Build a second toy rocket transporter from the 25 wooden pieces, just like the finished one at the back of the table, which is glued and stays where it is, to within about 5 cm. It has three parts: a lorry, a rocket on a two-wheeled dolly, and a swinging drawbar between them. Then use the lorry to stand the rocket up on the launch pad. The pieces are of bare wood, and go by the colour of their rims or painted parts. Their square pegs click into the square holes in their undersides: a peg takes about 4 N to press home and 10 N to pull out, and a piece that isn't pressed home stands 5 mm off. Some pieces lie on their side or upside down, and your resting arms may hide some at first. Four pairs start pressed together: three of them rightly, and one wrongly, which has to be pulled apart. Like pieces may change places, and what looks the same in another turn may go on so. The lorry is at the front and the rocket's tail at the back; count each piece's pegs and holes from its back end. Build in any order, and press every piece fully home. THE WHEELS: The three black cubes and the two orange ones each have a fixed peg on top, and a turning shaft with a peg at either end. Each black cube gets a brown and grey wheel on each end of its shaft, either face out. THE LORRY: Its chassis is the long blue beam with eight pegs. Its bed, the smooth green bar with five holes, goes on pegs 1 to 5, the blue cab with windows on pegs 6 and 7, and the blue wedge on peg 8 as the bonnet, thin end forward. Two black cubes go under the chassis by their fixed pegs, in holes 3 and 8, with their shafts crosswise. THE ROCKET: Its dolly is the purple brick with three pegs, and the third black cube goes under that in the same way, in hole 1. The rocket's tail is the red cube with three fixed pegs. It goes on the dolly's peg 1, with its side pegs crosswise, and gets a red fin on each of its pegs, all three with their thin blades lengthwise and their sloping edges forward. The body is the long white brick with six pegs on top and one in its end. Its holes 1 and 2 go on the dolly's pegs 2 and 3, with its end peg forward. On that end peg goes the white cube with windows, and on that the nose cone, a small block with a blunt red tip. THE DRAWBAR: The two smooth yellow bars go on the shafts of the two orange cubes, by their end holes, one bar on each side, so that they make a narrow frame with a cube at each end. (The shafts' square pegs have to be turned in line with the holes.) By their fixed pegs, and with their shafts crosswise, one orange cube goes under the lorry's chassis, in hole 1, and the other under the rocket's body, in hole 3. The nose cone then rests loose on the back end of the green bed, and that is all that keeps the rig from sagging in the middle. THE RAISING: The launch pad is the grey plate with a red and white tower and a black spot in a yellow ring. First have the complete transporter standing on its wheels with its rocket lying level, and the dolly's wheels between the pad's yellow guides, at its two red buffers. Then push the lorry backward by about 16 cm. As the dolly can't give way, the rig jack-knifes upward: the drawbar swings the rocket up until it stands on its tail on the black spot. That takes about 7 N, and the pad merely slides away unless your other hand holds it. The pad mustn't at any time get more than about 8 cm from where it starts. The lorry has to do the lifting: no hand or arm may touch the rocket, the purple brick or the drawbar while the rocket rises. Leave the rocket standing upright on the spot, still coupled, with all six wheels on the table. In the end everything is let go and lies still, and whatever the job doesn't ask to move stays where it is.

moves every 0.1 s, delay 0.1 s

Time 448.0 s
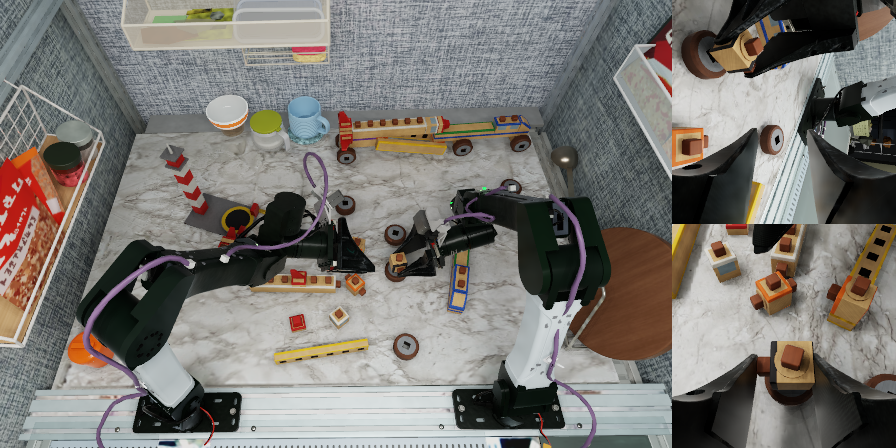C558 R528700350405525482481498598043 L515685342594532512534413465040

hold
hold
hold
R500507499497499500490
R500511498495499499490
R500513498495499499490
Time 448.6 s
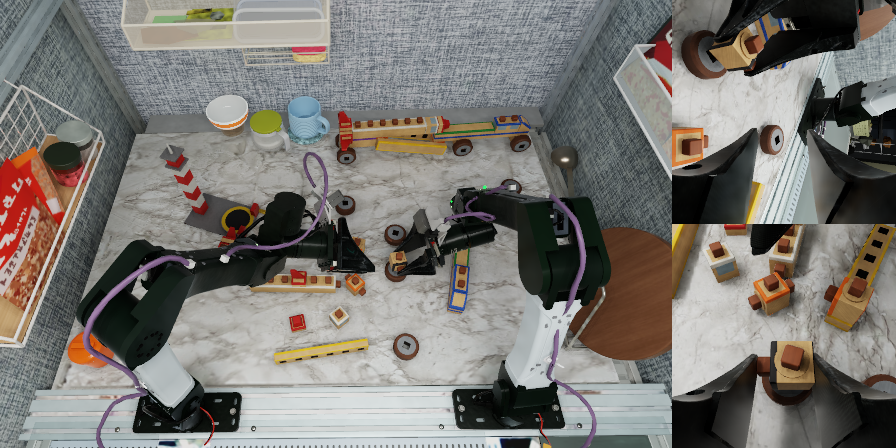C558 R528700350405525482481497598043 L515685342594532512534413465040

R501514496494500499490
R502514495496499498490
R503518495497499496490
R505522494498498494490
R506526493498498492490
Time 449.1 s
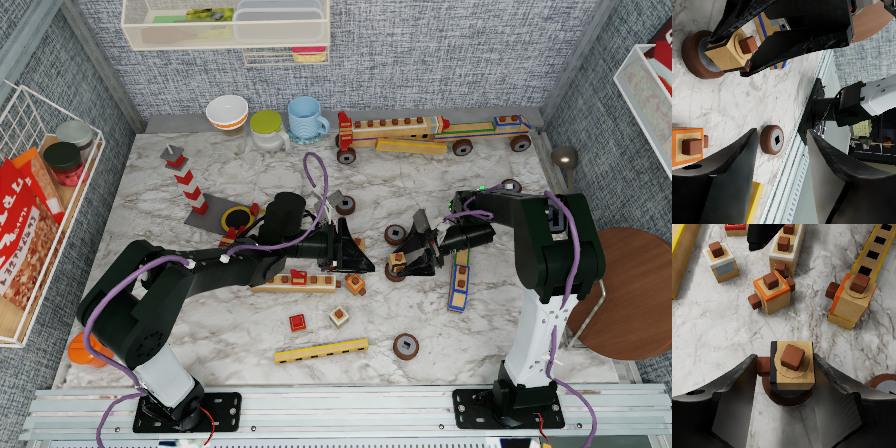C558 R528701350405524481481500598043 L515685342594532512534413465040

R507530492499497490490
R509534492499497489490
R510538491499496487490
R511542489499496486490
R512546488499496485490
R513550487499495483490
R513549488500495483490
R514549488500494482490
R514549488500494482490
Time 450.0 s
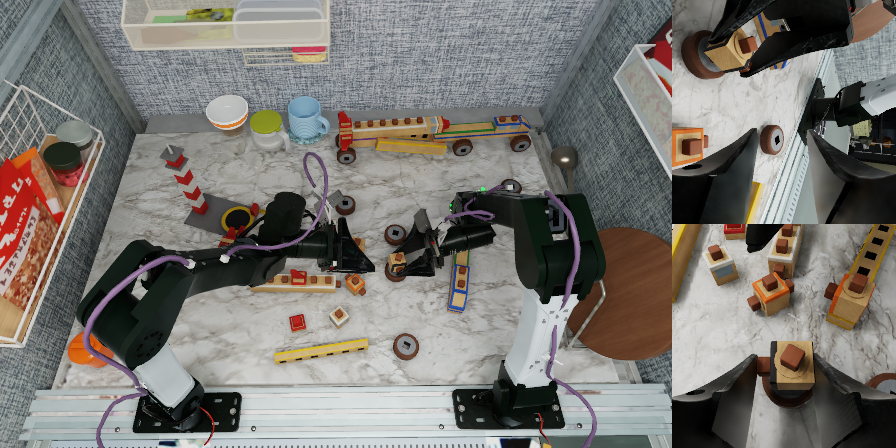C558 R528701350404522482482501598043 L515685342594532512534413465040

R514549488500494482490
R512541490501495485490
R510534492501496488490
R507526494502497490490
R505518496502498493490
R502511497502498496490
R500504499503499498490
R500504499503499498490
R500505499503499498490
R500505500503499498490
R500505499503499498490
R500505499503499498490
R500505499503499498490
R500505499503499498490
R500505499503499498490
R500505499503499498490
R501505498502499498490
R502505498
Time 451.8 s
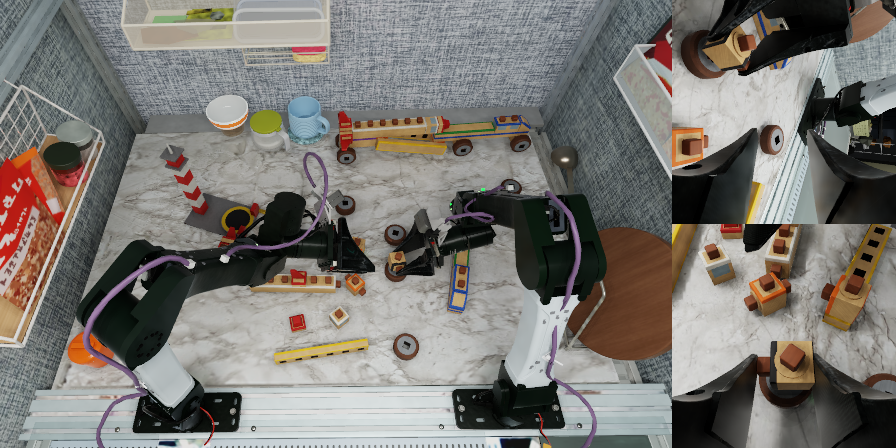C558 R528701351404522483482498598043 L515685342594532512534413465040

R502505498
R502505497
R501505497
R501491498500499499490
R500478499500500500490
R500468499
R500459500
R504467499499492498490
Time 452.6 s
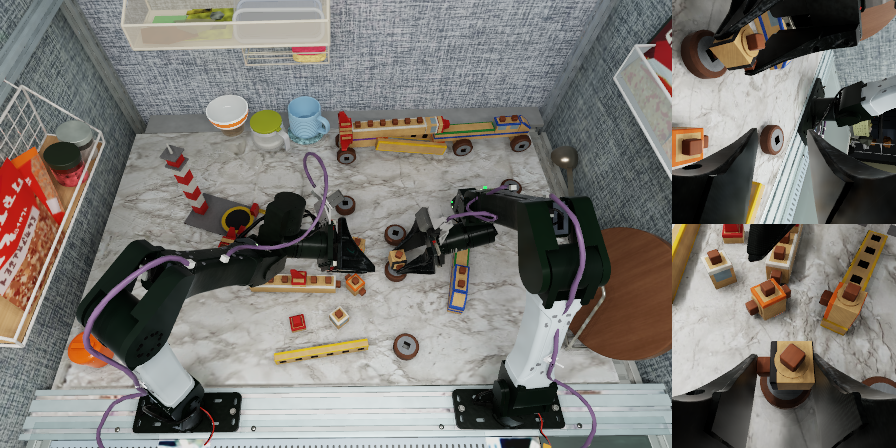C558 R528697351404522484482496598043 L515685342594532512534413465040

R505480495497490492490
R505493492495490492490
R504504485492493493490
R504507486492496495490
R502506490493497496490
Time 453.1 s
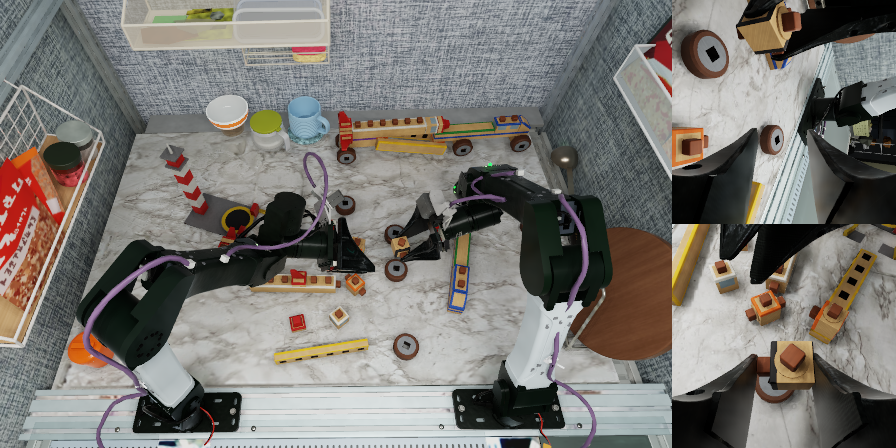C558 R529689352406527479476493597043 L515685342594532512534413465040

R501505493494498497490
R501505494494498498490
R500504494494498498490
R500504494494498498490
R500504495494498498490
